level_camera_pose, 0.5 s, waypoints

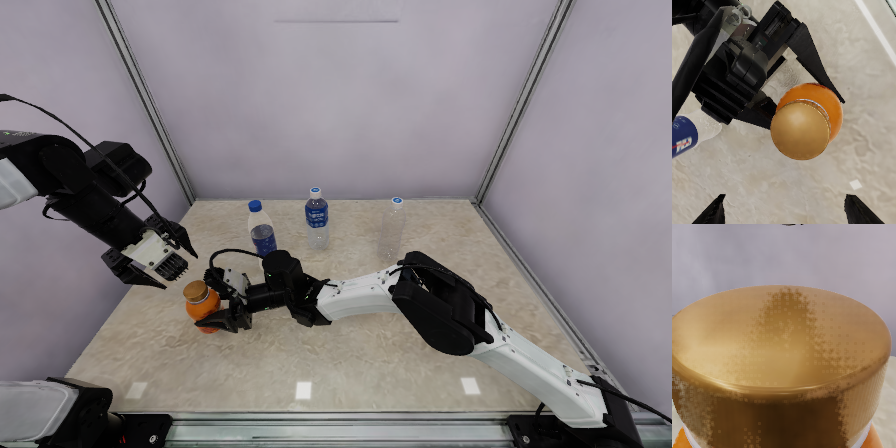R -273 466 280, -98 6 -20, -20 -3 98, 58. L -298 360 301, 32 94 8, -54 25 -80, 67. Camera 574, 0 65 76, 100 0 0
R432617320402506480480497598058 L425590325532594508446525420067

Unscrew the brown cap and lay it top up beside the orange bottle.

R427624323401511491491501600041 L426589323531595504444522420066
